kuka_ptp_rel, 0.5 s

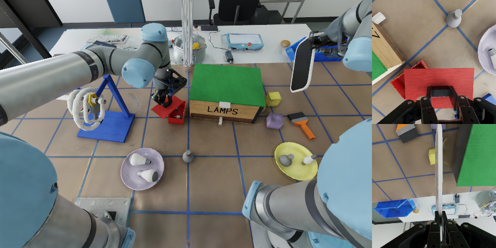R joints 60 -97 107 -136 -77 -197, 591 -474 388, 61 -8 -79, 14 99 0, 7. L joints -106 -99 -102 -69 91 115, 481 98 199, 0 0 -100, -74 67 0, 34. Camera 1 -5 750, 55 3 -83, 1 -100 -2

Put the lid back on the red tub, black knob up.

R: GRIP(0.2)
L: PTP_REL {A1 -0.48, A2 -10.67, A3 4.38, A4 6.28, A5 0.00, A6 -21.47}
L: GRIP(0.3)
